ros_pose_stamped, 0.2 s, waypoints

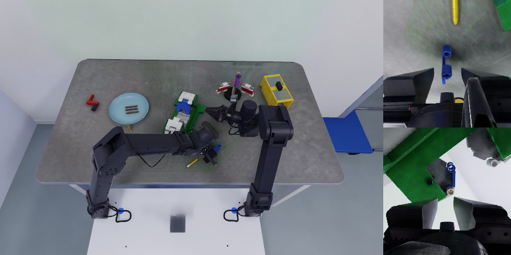R 425 -136 115, 32 95 -2, -77 27 58, 23. L 243 -137 64, 31 -47 -82, 84 54 0, 43. Camera -166 -34 928, 52 -2 -85, -1 -100 2
right_pose: {position: {x: 0.4246, y: -0.1358, z: 0.1147}, orientation: {x: -0.221, y: 0.679, z: 0.561, w: 0.420}}
right_gripper: {position: 0.0230}
left_pose: {position: {x: 0.2426, y: -0.1368, z: 0.0638}, orientation: {x: 0.456, y: 0.839, z: -0.140, w: 0.261}}
left_gripper: {position: 0.0431}

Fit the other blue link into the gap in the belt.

right_pose: {position: {x: 0.4245, y: -0.1355, z: 0.1147}, orientation: {x: -0.221, y: 0.678, z: 0.561, w: 0.420}}
right_gripper: {position: 0.0240}
left_pose: {position: {x: 0.2468, y: -0.1429, z: 0.0550}, orientation: {x: 0.458, y: 0.837, z: -0.143, w: 0.262}}
left_gripper: {position: 0.0436}
